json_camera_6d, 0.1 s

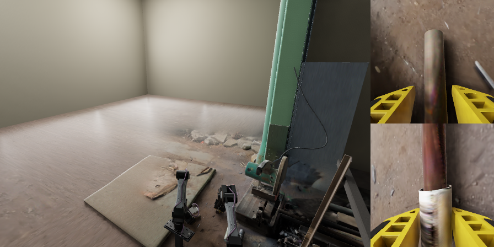R 290 744 1691, -9 72 69, 89 37 -27, 35. L 55 783 1601, 47 62 62, 50 39 -77, 47. Camera 1262, 0 -95 -31
{"right": {"position": [0.290, 0.744, 1.691], "rotation": [0.444, -0.596, 0.669, 0.892, 0.365, -0.267], "gripper": 0.035}, "left": {"position": [0.055, 0.783, 1.601], "rotation": [0.723, -0.679, 0.128, 0.503, 0.390, -0.771], "gripper": 0.047}}

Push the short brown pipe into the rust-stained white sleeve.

{"right": {"position": [0.290, 0.743, 1.691], "rotation": [0.444, -0.596, 0.669, 0.892, 0.365, -0.267], "gripper": 0.021}, "left": {"position": [0.055, 0.784, 1.602], "rotation": [0.722, -0.680, 0.128, 0.504, 0.389, -0.771], "gripper": 0.048}}
